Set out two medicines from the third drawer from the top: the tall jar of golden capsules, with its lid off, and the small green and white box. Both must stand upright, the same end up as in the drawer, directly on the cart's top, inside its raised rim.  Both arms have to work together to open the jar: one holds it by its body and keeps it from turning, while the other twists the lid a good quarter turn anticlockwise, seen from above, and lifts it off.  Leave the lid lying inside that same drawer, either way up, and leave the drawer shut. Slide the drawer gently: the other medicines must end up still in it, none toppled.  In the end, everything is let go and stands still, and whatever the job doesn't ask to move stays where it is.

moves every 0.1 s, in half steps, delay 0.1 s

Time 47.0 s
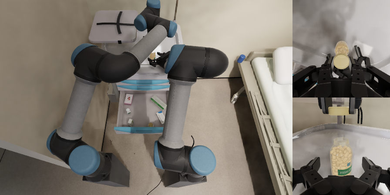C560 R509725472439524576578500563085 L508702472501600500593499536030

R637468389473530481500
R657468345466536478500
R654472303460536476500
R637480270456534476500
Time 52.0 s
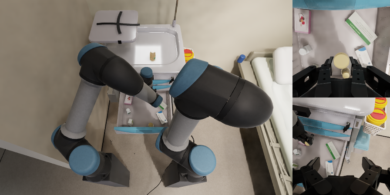C560 R551720387484579560597500525085 L497778410502600501600498499030

L446702431
L441676427
L444644430
L453606440
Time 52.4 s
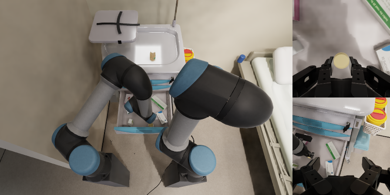C560 R551720387484579560597500525085 L489813399502600501600498499030

L467566459
L484532476
L492512488
L495506491
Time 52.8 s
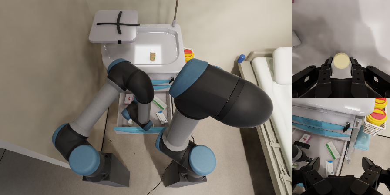C560 R551720387484579560597500525085 L484823394502600501600498499030

L494506493
L496506494
L496506494
L496506494
L496506494
L495504496
L497502497
hold
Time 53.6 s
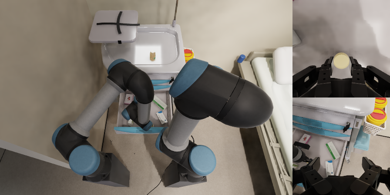C560 R551720387484579560597500525085 L483824393501600500600499499030

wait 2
L499504497
L498506499
L500512500
L502516501
L502520501
L501520503
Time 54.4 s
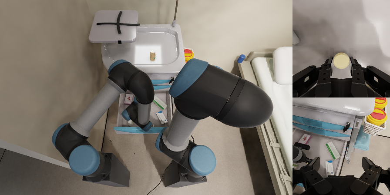C560 R551720387484579560597500525085 L483826392501600500600499499030

L501516503
L501512503
L501504503500500500518
L503502503500500500518
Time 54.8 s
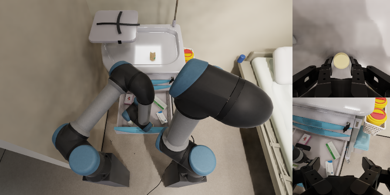C560 R551720387484579560597500525085 L483829392501600500600499499030

L503498503500500500518
L503498503500500500512
L503498503
L503498503
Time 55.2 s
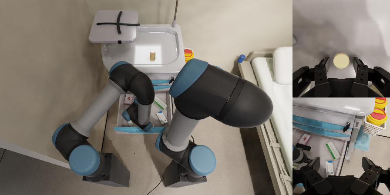C560 R551720387484579560597500525085 L483829392500600499600500499048

L505496504
L503496503
L503496503
L502496505
L504496506
L503496503
L503496503
L505496504
L504488506
L504478506
L504454506
L505436504
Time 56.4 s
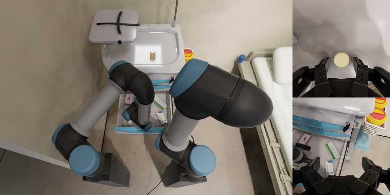C560 R551720387484579560597500525085 L483827392500600499600500499048

L496424499
L490424494
L471428482
L459432473
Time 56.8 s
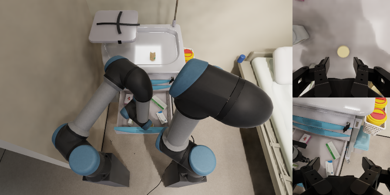C560 R551720387484579560597500525085 L481815391500600499600500499048

L458450475
L470464484
L487482495
L497488501
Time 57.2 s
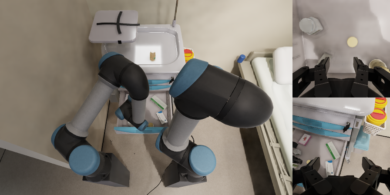C560 R551720387484579560597500525085 L474807386500600499600500499048

L504494506
L504494506
L504494506
L504494506
L503496503
hold
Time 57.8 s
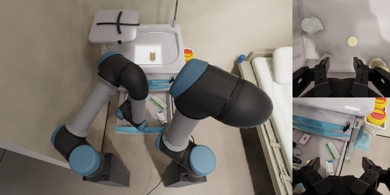C560 R551720387484579560597500525085 L474806386500600499600500499048

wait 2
L496500499501504498500
L486506492501514498500
L472512483500528500500
L460518471499540502500
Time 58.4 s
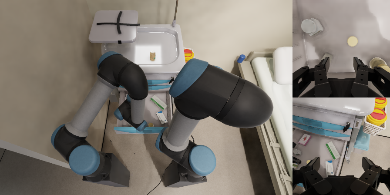C560 R551720387484579560597500525085 L473807385501600500600499493048

L451518466499548502500
L450518463500550500500
L454516464500548500500
L461514469499540502500
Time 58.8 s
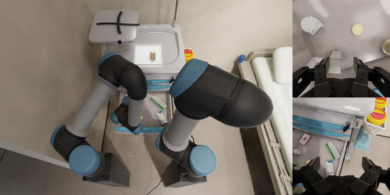C560 R551720387484579560597500525085 L466809380501600500593499464048

L472510478499526502500
L484508487499510502500
L492506493
L493504495
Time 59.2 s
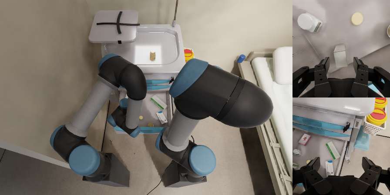C560 R551720387484579560597500525085 L462810377501600500587499451048

L495504496
L496504494
L496504494
L495504496
L495504496
L495504496
L497504497
L497504497
L497504497
L497504497
L499502497
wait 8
L498506499500498500500
L498508499500496500500
L499516502500490500500
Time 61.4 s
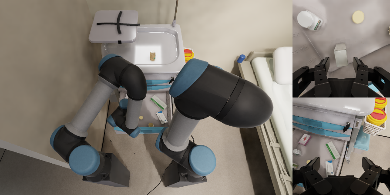C560 R551720387484579560597500525085 L461811377500600500587500452048

L502520505500486500500
L502524505500484500500
L502522505501486498500
L500518504501488498500
